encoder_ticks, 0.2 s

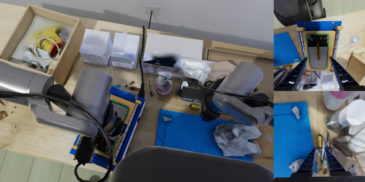R joints -56 -55 64 -100 118 -74 64, 377 -181 49, 9 3 -100, 99 -7 9, 29. L joints -75 62 -73 -138 -104 -83 8, 236 136 152, 0 0 -100, 19 98 0, 77. Camera 131 23 848, 31 5 -95, 17 -99 0
1408,1424,2776,911,3391,1207,2771,29,1199,2752,1213,481,868,1108,2136,77

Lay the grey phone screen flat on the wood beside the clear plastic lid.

1408,1423,2776,911,3390,1207,2771,28,1202,2748,1209,484,861,1109,2136,77
